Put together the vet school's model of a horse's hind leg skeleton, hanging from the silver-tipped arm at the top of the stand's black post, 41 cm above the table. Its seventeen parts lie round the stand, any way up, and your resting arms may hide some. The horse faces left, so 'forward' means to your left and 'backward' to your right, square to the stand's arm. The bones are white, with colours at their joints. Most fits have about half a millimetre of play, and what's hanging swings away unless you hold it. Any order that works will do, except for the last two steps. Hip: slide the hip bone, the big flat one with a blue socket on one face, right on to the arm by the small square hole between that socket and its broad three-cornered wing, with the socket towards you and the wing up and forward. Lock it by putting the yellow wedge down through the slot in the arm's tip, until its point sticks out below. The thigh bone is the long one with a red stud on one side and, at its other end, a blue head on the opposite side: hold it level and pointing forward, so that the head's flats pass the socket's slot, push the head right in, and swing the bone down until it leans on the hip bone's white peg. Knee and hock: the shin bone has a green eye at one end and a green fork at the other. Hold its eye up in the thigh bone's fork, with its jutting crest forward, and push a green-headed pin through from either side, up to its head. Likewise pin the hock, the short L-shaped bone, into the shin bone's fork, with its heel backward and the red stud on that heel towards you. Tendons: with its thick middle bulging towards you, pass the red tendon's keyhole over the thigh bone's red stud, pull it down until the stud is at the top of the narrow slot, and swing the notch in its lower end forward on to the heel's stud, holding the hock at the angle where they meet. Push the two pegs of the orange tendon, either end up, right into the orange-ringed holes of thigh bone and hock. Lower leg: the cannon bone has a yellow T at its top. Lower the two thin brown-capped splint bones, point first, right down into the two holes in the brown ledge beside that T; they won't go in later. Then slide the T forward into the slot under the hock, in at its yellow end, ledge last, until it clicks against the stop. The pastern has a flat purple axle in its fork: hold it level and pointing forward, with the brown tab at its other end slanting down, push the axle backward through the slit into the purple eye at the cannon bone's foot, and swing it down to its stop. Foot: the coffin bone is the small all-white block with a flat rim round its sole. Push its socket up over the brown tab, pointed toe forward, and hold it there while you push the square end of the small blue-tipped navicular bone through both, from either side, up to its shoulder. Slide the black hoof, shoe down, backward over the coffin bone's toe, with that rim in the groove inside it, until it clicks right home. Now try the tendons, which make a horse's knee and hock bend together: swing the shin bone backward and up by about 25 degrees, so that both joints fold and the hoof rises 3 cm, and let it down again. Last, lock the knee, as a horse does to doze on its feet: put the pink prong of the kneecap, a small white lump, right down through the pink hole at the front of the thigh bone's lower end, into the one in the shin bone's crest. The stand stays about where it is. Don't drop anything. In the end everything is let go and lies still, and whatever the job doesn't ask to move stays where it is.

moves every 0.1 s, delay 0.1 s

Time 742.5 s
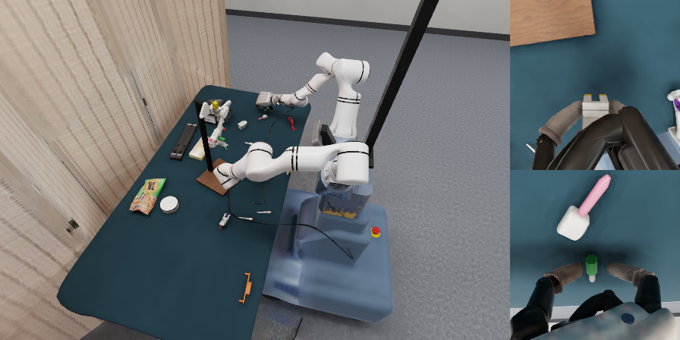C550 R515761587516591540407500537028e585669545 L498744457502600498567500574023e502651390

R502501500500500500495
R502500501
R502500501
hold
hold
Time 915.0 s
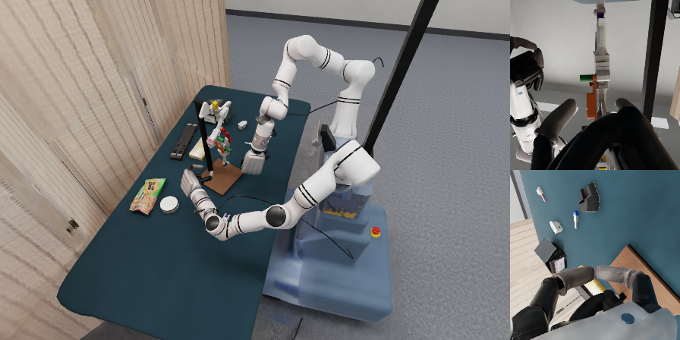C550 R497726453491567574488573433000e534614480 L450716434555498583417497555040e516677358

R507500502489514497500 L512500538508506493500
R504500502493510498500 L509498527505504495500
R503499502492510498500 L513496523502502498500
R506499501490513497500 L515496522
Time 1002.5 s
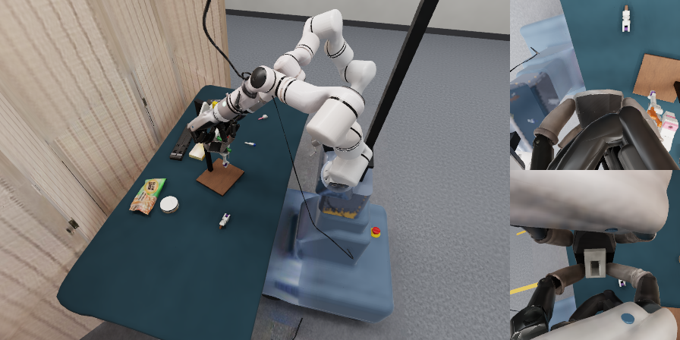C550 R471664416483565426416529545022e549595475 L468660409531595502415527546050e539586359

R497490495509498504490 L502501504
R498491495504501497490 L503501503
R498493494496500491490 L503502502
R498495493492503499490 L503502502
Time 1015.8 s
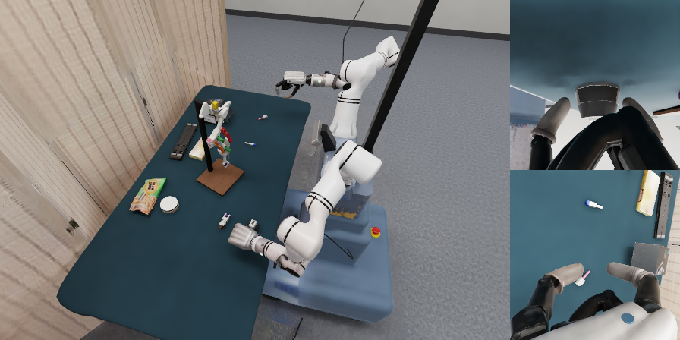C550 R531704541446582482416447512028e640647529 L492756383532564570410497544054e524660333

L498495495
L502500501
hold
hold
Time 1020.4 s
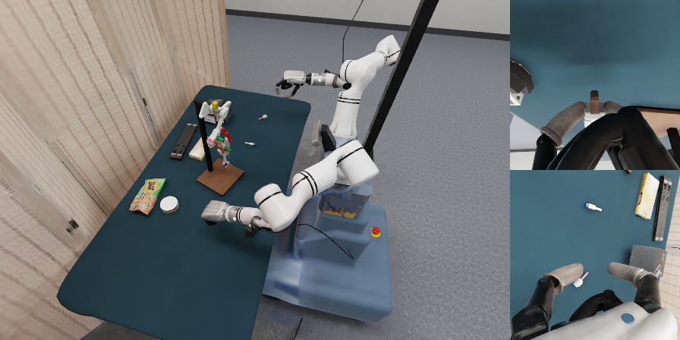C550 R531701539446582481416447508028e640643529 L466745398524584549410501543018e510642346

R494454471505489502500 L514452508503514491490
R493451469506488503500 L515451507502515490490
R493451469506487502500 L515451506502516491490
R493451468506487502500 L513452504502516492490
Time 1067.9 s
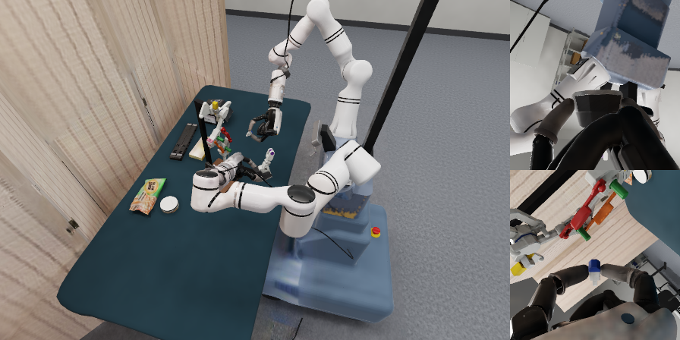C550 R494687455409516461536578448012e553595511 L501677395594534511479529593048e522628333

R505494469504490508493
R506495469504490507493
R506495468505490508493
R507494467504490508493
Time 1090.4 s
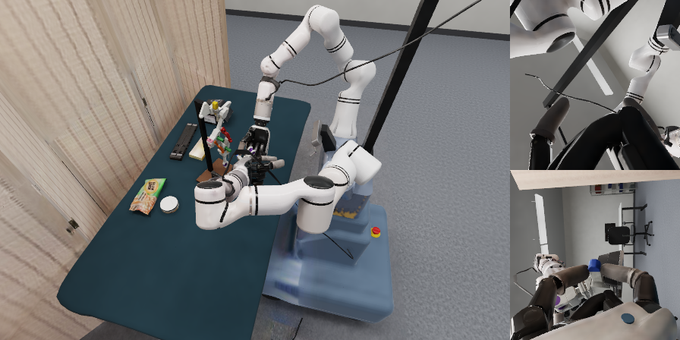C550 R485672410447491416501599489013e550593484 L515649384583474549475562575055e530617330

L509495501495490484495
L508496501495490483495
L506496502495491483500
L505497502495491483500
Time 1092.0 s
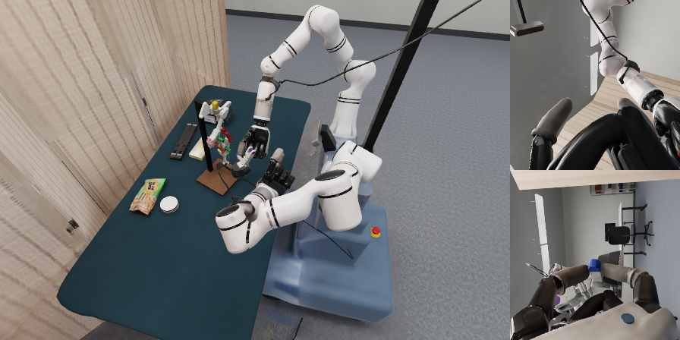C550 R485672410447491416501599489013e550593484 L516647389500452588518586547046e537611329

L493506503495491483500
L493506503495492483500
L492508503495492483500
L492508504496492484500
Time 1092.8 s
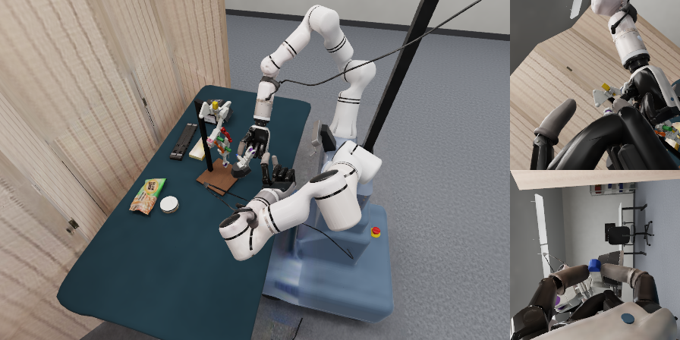C550 R485672410447491416501599489013e550593484 L509653392459476588548576543038e536612329

L492510504496492483500
L491511504496493483500
L491511503496493483500
L492511503496493484500
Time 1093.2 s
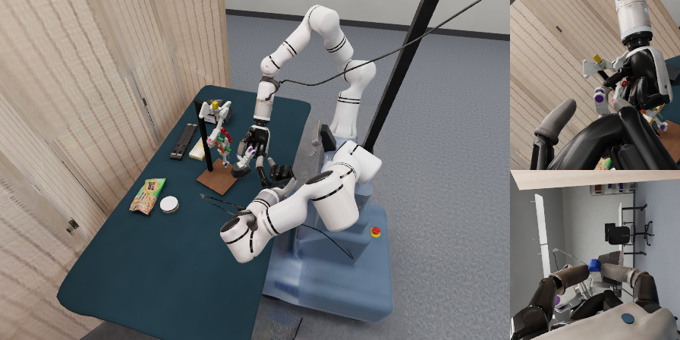C550 R485672410447491416501599489013e550593484 L506658393445495583561565545038e534613330

L492511503496493483500
L492512504496492483500
L493510503496493485500
L495509503497495487500
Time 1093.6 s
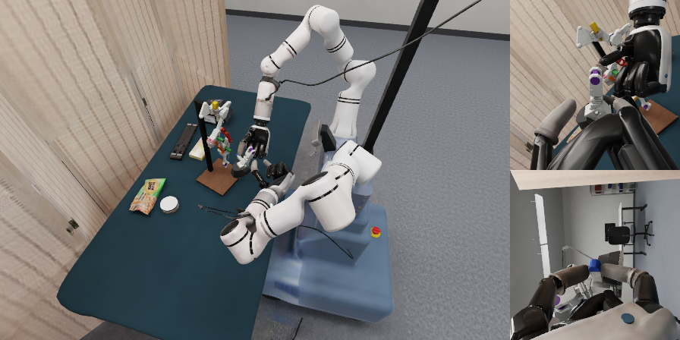C550 R485672410447491416501599489013e550593484 L502663394437515576570552549038e532614330

L490507510499498493500
L487505515
L487503515
L490503512
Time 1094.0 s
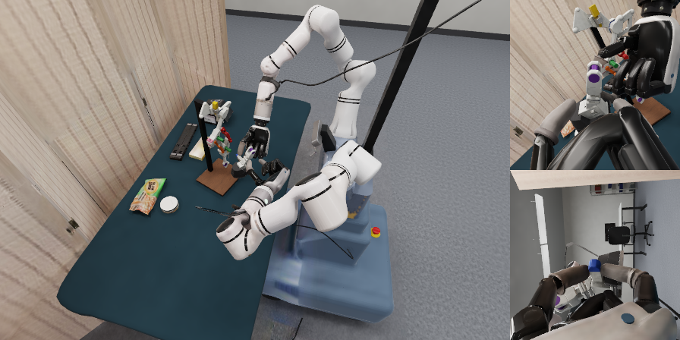C550 R485672410447491416501599489013e550593484 L498665398436522574573546550038e529616331

L491503510
L492502509
L493502508
L495502506
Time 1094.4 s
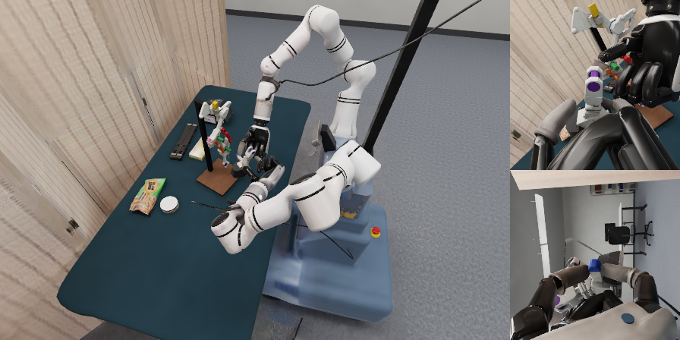C550 R485672410447491416501599489013e550593484 L495666402436522574573546550038e527618332

L495501505
L495501505
L495501506
L496501505
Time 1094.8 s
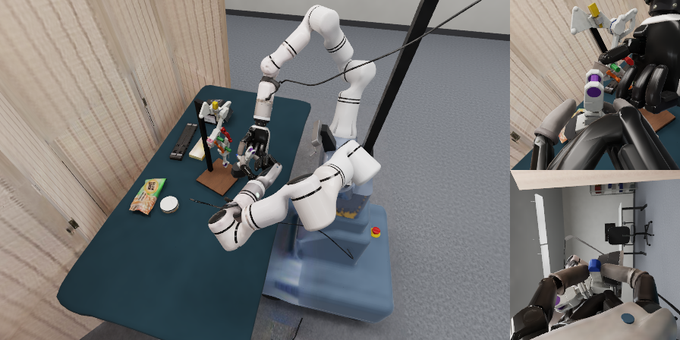C550 R485672410447491416501599489013e550593484 L493667404436522574573546550038e525619333

L497500503500500501465
L498500501500500500465
L499500500500500500490
L500500500500500500490
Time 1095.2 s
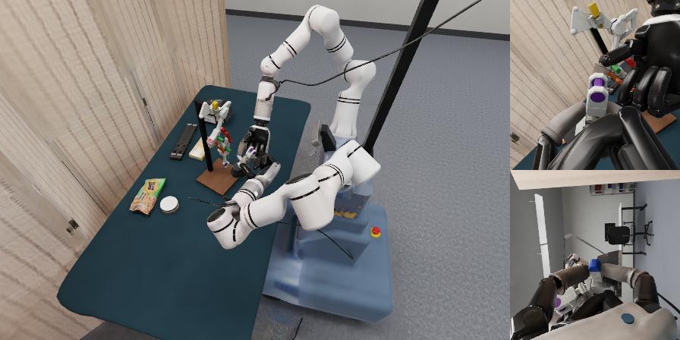C550 R485673410447491416501599489013e550593484 L493667405436522574573546550015e525619333

L500500500500500500490
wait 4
R500500500500500500517
R500500500500500500517
R500500500500500500512
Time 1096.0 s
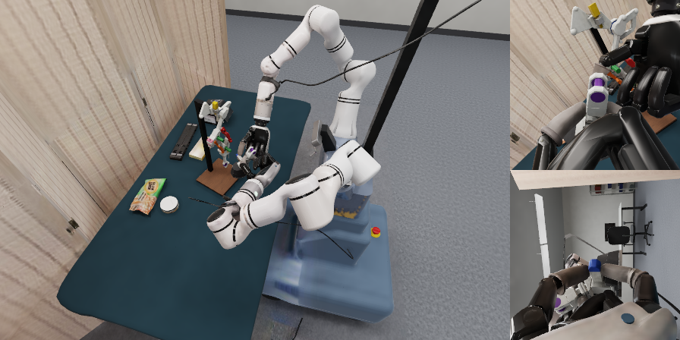C550 R485672410447491416501599489014e550593484 L493667405436522574573546550015e525619333

hold
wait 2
R503501505
R506501510
R508502515
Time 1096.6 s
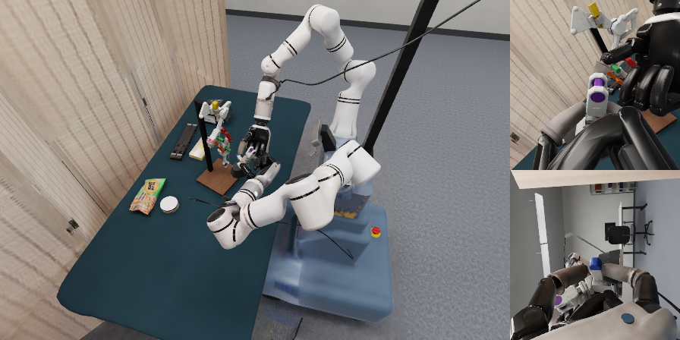C550 R486672411448491415500599489016e550592485 L493667405436522574573546550015e525619333

R508502515
R507502513
R504501508
R503501507
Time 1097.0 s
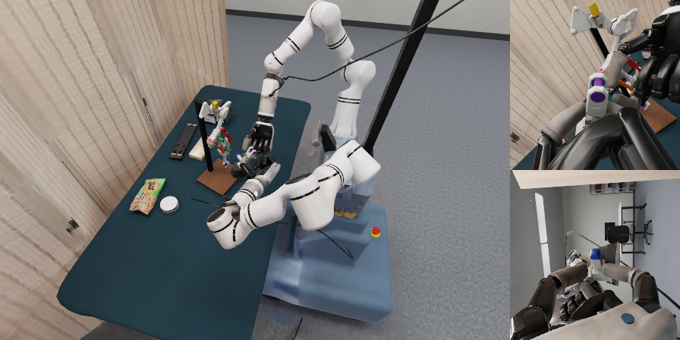C550 R489673416447491415500599489016e552591489 L492667405436522574573546550015e525619333

R503501507
R503502507
R504501507
R504501507
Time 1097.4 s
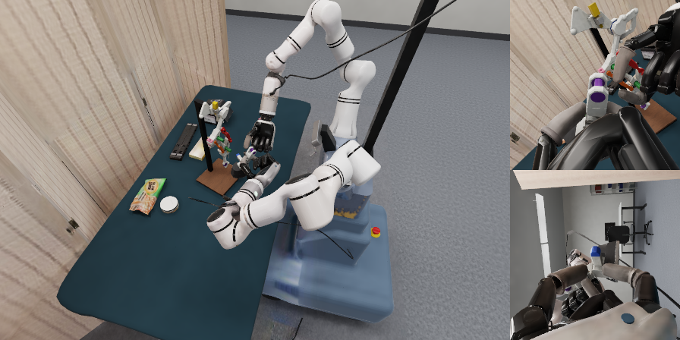C550 R490673418447491415500599489016e552591491 L492667405436522574573546550015e525619333

R504501507
R502502505
R501501503
hold
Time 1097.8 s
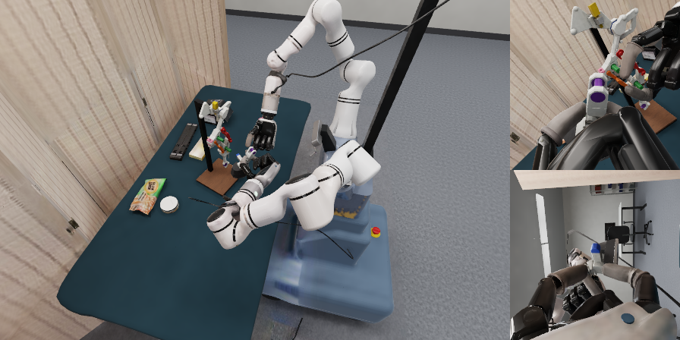C550 R492673420447491416500599489016e553590493 L492667405436522574573546550015e525619333

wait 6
R505507501501496504500
R511513501502492508500
R513518503502491511496
R513519503501489513500
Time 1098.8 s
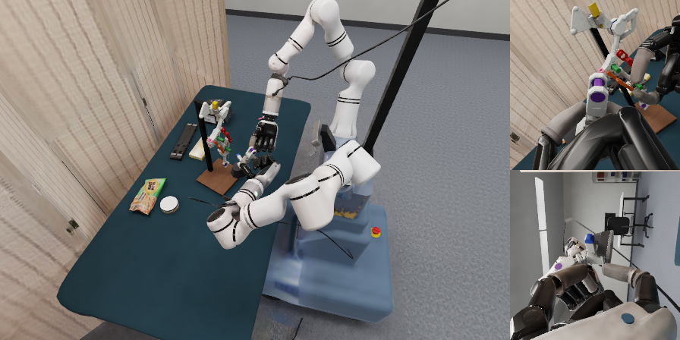C550 R495677421456489411492599491016e552592496 L492667405436522574573546550015e525619333

R511520504501489512500
R509519503502490512500
R506516502502489513500
R504513501502488513500
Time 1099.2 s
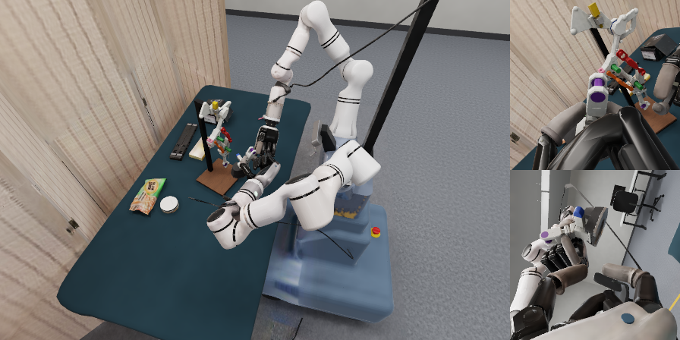C550 R500683422473485405477597491016e547599506 L492667405436522574573546550015e525619333

R500510502502488513494
R498507501502488513494
R494504501502488513500
R492501500502487513500
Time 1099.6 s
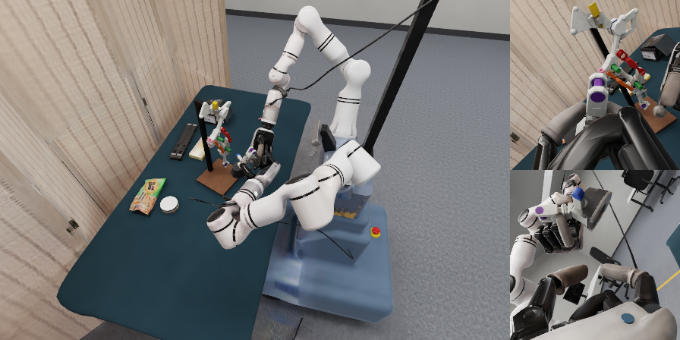C550 R500687422497485401458590488014e543607513 L492667405436522574573546550015e525619333

R488497500502487513500
R487494499502487513500
R484490499502487514500
R483488499502487513500
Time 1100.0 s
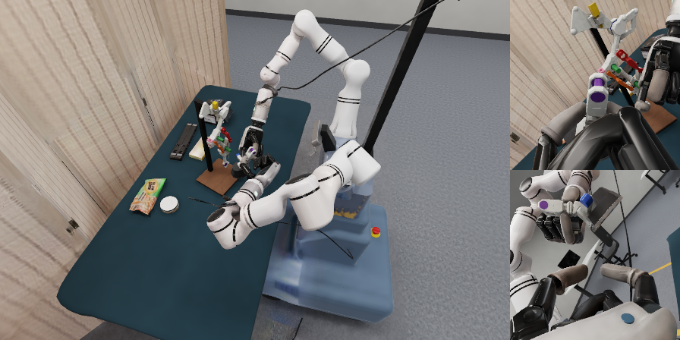C550 R495685422518490402443580481014e541611513 L492667405436522574573546550015e525619333

R479485499502487513489
R479484497502486514489
R479481496502486514500
R479480496502486513500
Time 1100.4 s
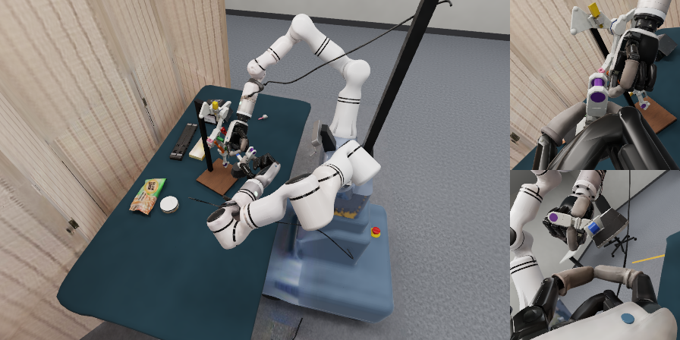C550 R486679423537499407432568472000e538614511 L492667405436522574573546550015e525619333

R482481496502487511500
R486485495501489509500
R499493489501494505500
R508500484
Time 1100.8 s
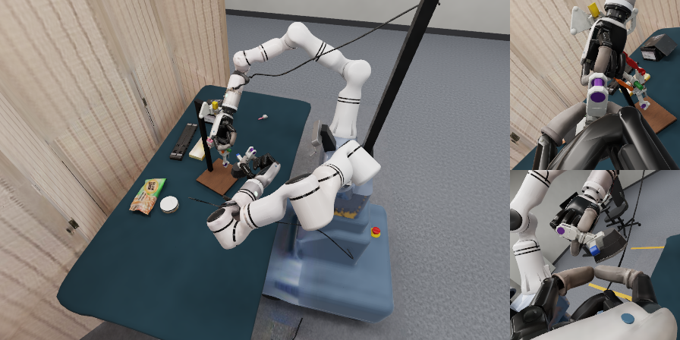C550 R478672422551508414428558463000e534617505 L492667405436522574573546550015e525619333

R510500482
R508500483
R506499487
R503498492
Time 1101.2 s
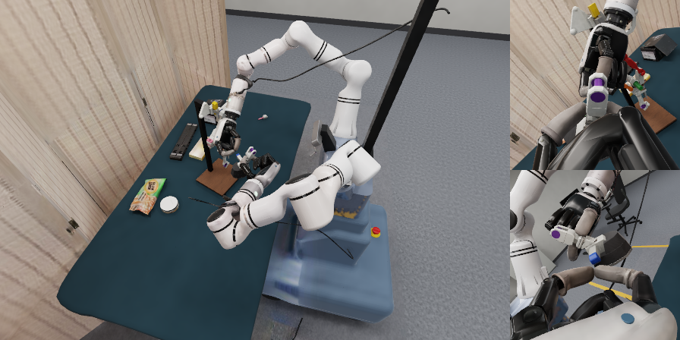C550 R482673416551508415428558462000e535616504 L492667405436522574573546550015e525619333

R502498494
R503499494
R503499494
R502498494
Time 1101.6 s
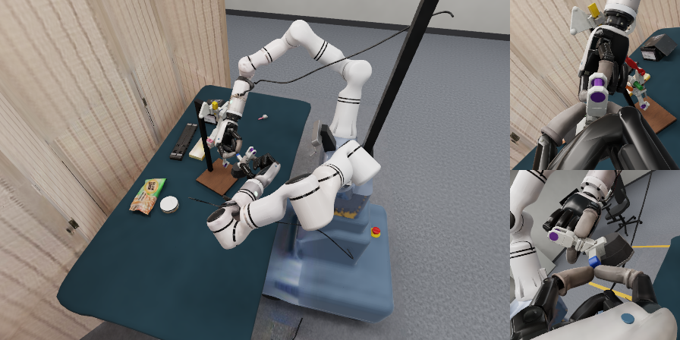C550 R483673414551509415428558462000e535615503 L492667405436522574573546550015e525619333

R500498497
R498498502
R496498505
R496499506
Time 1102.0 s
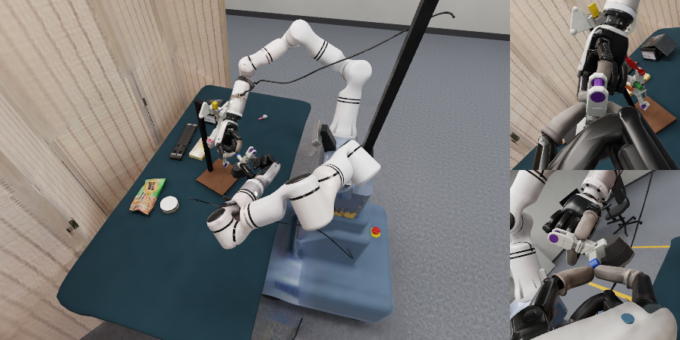C550 R483673413551509415428558462000e535615503 L492667405436522574573546550015e525619333

R494499509
R494500511
R493500511
R497501506
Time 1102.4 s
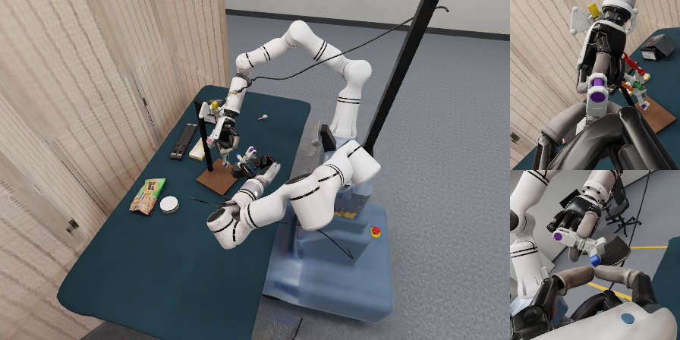C550 R480672418551508414427557462000e535616504 L492667405436522574573546550015e525619333

R498501505
R498502505
R496501506
R497501506
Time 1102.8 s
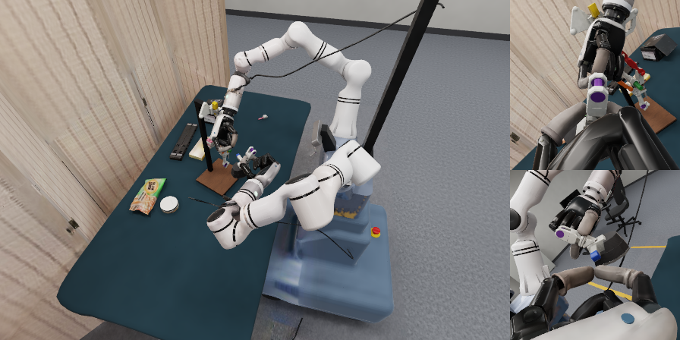C550 R479672420551508414427557462000e534617505 L492667405436522574573546550015e525619333

R497501506
R497502506
R498502503
R498502502
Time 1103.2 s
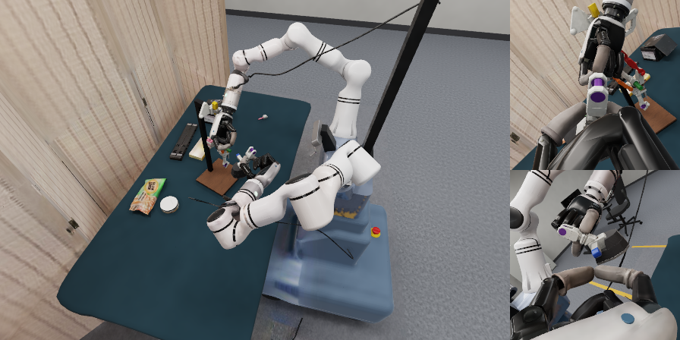C550 R478671422552508415428558462000e534618505 L492667405436522574573546550015e525619333

R498502501
R498502501
R497501502
R497501502
R498501501
R499501501
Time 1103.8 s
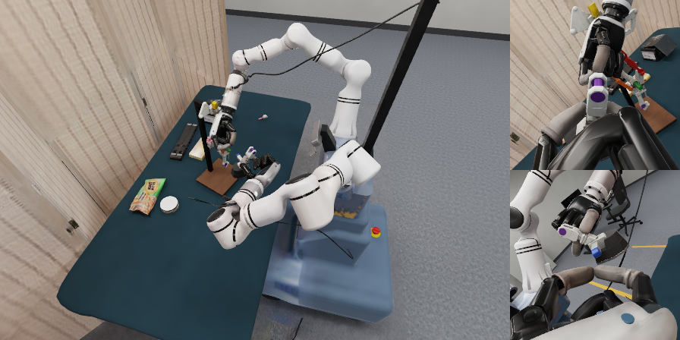C550 R478671422552508415428558462000e534618505 L492667405436522574573546550015e525619333

hold
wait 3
R506494501495499498514
R514488501489498496506
R521478502484497495500
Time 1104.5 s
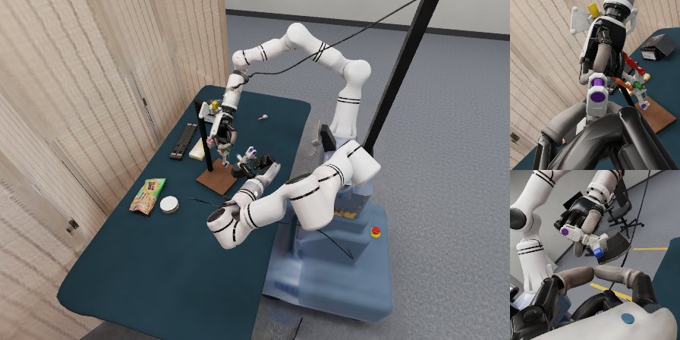C550 R479671423552504415429557459001e534619507 L492667405436522574573546550015e525619333

R526470501482497494500
R526463502480498494505
R525460503480498495505
R523457506480500496505
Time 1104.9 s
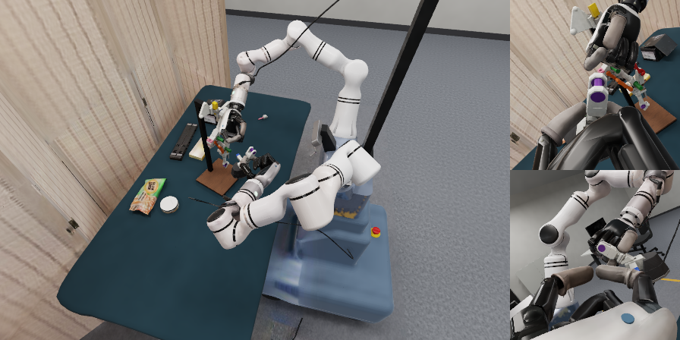C550 R488660424554479418434551444003e538622517 L492667405436522574573546550015e525619333

R522456507480502496500
R517464508483507495500
R513472508486510493500
R505498506496512490505
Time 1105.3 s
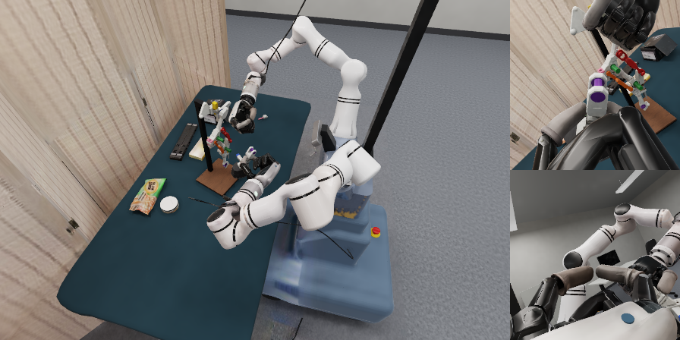C550 R496646427546457423433540437003e545624528 L492667405436522574573546550015e525619333

R499519503503513489505
R497536502509512490500
R496542503512510490500
R496547505514509491505
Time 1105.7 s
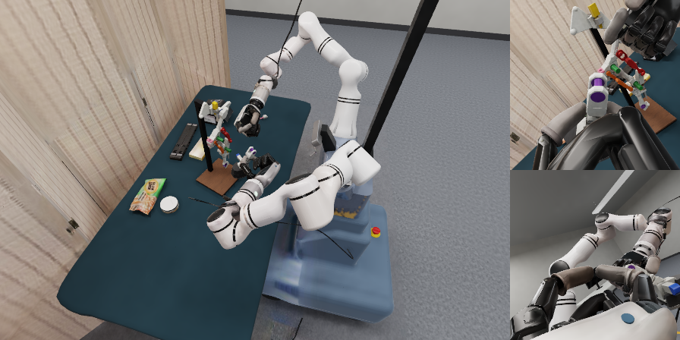C550 R496656429525457413430554453003e550623534 L492667405436522574573546550015e525619333

R497548506515508492505
R498548508515507493506
R498548510515507494506
R498548514516506494506
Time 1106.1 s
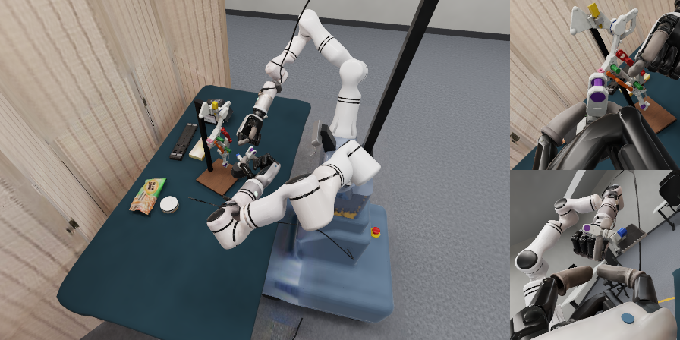C550 R493677434509475404433570475005e550619532 L492667405436522574573546550015e525619333

R499548516517506494505
R498545520517506496506
R498544522517506497505
R497542526517506498506
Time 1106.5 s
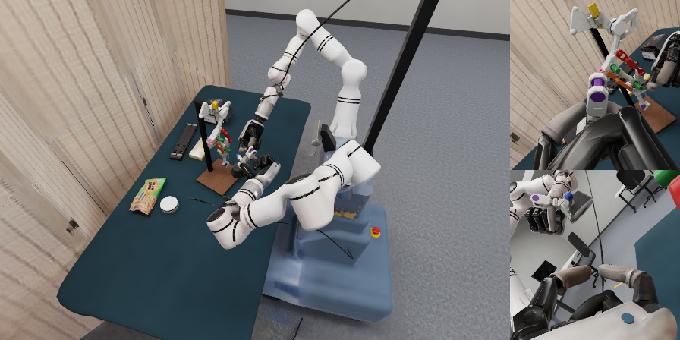C550 R491697443497498400437578501008e547616527 L492667405436522574573546550015e525619333

R498540526517506498505
R496536529517506499506
R495534530517506500505
R493530532517507502506
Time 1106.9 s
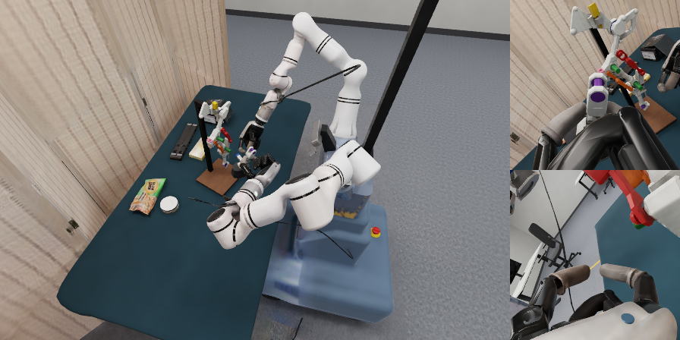C550 R489714456487524404440575527011e543616522 L492667405436522574573546550015e525619333

R493527532517506502505
R491522532517505504506
R488518533517505505506
R487514531517504506506
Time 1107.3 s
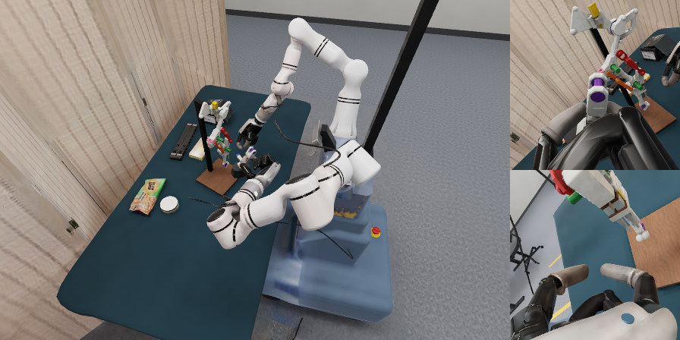C550 R485725472476546414441563550014e539618517 L492667405436522574573546550015e525619333

R485510530516504508505
R484505525515503510506
R483502522515502511506e487512480
R482498514514500512507e487514478
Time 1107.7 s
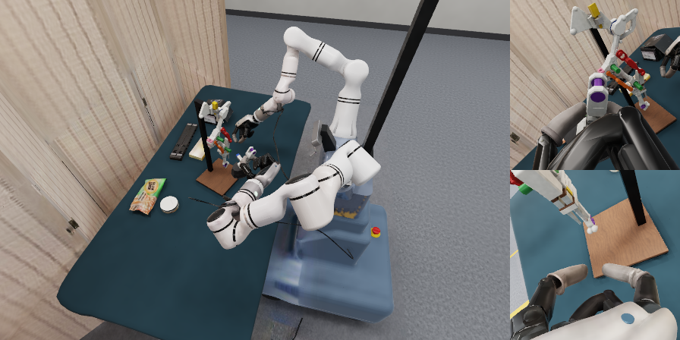C550 R478728486463560429439542567017e535623513 L492667405436522574573546550015e525619333

R482496509514498513506
R484496496510497515506
R487496486508495516505
R495500470504491516500
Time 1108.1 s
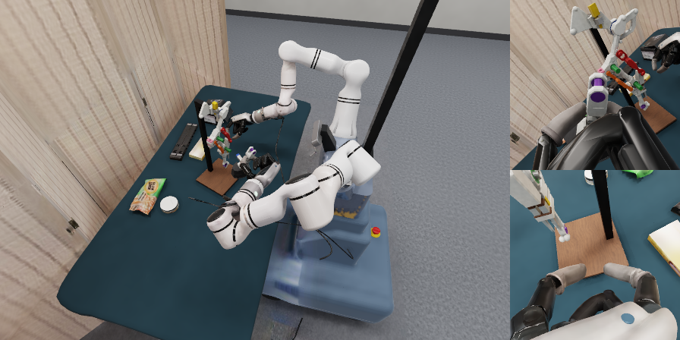C550 R470726489450562439432516572020e530632505 L492667405436522574573546550015e525619333

R499502461502489515500
R506505460500490511500e495531474
R508504466498492508500e497523476
R507503475499493504500
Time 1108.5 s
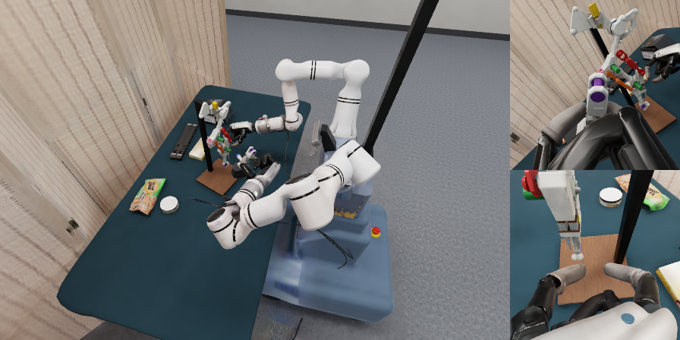C550 R469726478446554435424501565020e528645498 L492667405436522574573546550015e525619333

R504502482499495503500
R502501490
R502502494
R501501498
